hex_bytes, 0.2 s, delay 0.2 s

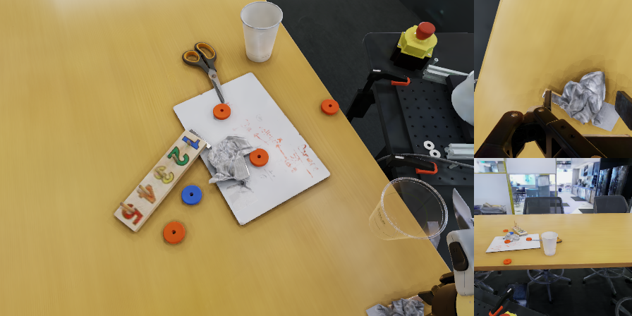R 264 520 -6, 0 100 -1, -71 0 -70, 67. Camera 544, -1 89 45, 100 1 0

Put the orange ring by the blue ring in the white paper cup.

5B28CD7377EC7FE6453D8
